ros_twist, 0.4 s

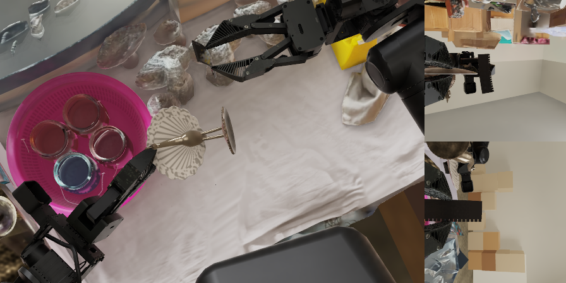R 418 -24 406, -5 100 -3, 100 5 -2, 31. L 305 100 366, 53 -82 22, -9 20 98, 9. Camera 168 42 1230, 15 -4 -99, -25 -97 0

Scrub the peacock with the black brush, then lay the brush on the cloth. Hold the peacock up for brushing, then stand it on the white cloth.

right_twist: {linear: {x: -0.052, y: -0.015, z: -0.087}, angular: {x: -0.23, y: -0.60, z: 0.07}}
right_gripper: {position: 0.000}
left_twist: {linear: {x: -0.011, y: 0.004, z: 0.012}, angular: {x: -0.34, y: 0.46, z: -0.18}}
left_gripper: {position: 0.000}
